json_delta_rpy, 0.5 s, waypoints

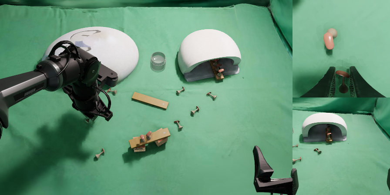R 175 -296 151, 96 3 -29, 5 -100 5, 100. L 328 137 30, 1 6 -100, -57 -82 -5, 15. Camera -1 -13 681, 50 0 -86, -1 -100 0

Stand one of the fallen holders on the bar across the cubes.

{"right": {"position": {"x": 0.0, "y": 0.0, "z": 0.1}}, "left": {"position": {"x": -35.7, "y": -29.2, "z": 24.4}, "rotation": {"roll": -7.9, "pitch": -28.3, "yaw": -19.3}, "grip": 0.12}}
